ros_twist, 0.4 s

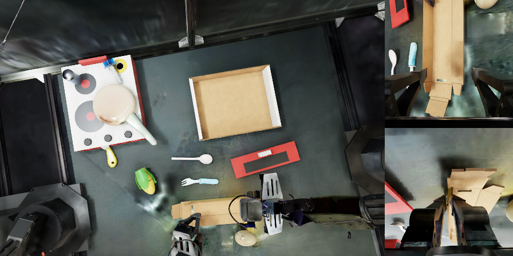R -39 -73 15, 6 49 -87, -99 12 0, 2. L -84 74 45, 36 -50 -79, -88 9 -46, 63. Camera 131 54 767, 7 -2 -100, -19 -98 0

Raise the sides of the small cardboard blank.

right_twist: {linear: {x: 0.000, y: 0.000, z: 0.000}, angular: {x: 0.00, y: 0.00, z: 0.00}}
right_gripper: {position: 0.000}
left_twist: {linear: {x: 0.000, y: -0.001, z: -0.024}, angular: {x: 0.00, y: 0.00, z: 0.00}}
left_gripper: {position: 0.064}
